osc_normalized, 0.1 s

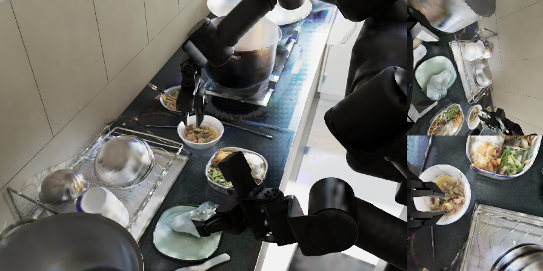R 508 -66 97, 0 0 -100, 96 29 0, 28. L 263 320 214, 79 -24 -56, -28 -96 0, 107. Camera 9 846 913, 34 -68 -64, -90 -45 -1

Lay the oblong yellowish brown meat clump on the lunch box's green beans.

[0.006, 0.001, -0.008, 0.009, 0.004, 0.032, 0.47, 0.000, 0.000, 0.000, 0.000, 0.000, 0.000, -1.00]
